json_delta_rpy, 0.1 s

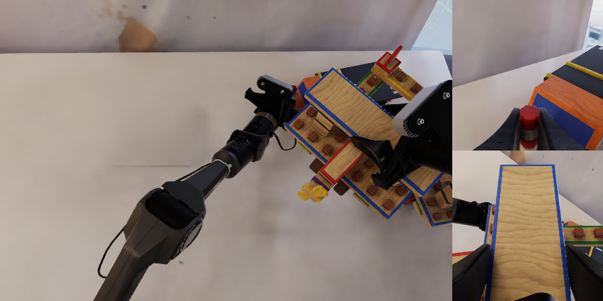R 311 -175 363, 66 48 -57, 67 -73 16, 63. L 581 -111 95, 82 -51 -26, -53 -85 0, 14. Camera 10 47 845, 48 0 -88, -1 -100 0

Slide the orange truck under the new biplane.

{"right": {"grip": 0.23}, "left": {"position": {"x": -2.9, "y": 12.6, "z": -0.6}, "grip": 0.00}}
